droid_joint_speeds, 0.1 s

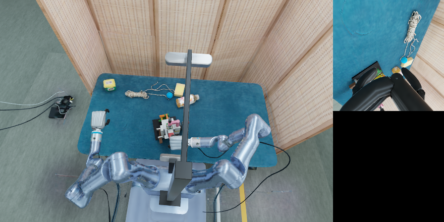R joints 62 -69 0 -115 -106 34 -49, 229 -11 160, 1 1 -100, -26 97 1, 16, tips -28 100 106, -50 114 131, -53 87 95, -55 85 65, -70 83 53. L joints 26 -94 -60 -90 -54 -46 181, 352 422 218, 54 -47 -70, 81 8 57, 42, tips 23 96 121, 45 126 140, 38 76 82, 48 74 63, 62 70 51. Camera -155 32 1297, 47 2 -88, 8 -100 2

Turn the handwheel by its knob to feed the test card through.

[0.00, 0.01, -0.01, 0.01, -0.02, 0.01, 0.03, 0.77, 0.000, 0.000, 0.000, 0.000, 0.000, 0.000, 0.000, 0.000, 0.000, 0.000, 0.000, 0.000, 0.000, 0.000, 0.000, 0.00, 0.00, 0.00, 0.00, 0.00, 0.00, 0.00, 0.55, 0.000, 0.000, 0.000, 0.000, 0.000, 0.000, 0.000, 0.000, 0.000, 0.000, 0.000, 0.000, 0.000, 0.000, 0.000]
